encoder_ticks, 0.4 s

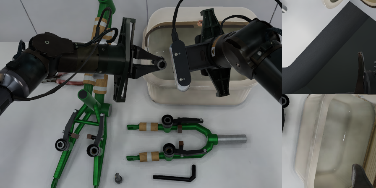R joints 34 98 -94 -16 54 -67, 416 -99 328, 58 17 -80, 77 19 60, 27. L joints -19 103 -84 -70 52 -37, 389 -1 340, 24 -87 -43, 70 -15 70, 11. Camera -13 -8 852, 54 6 -84, 3 -100 -5
2430,3164,974,1867,2667,1289,27,1831,3217,1098,1249,2641,1622,11

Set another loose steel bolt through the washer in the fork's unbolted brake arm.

2444,3107,1003,1976,2679,1175,36,1809,3266,1106,1198,2630,1559,0
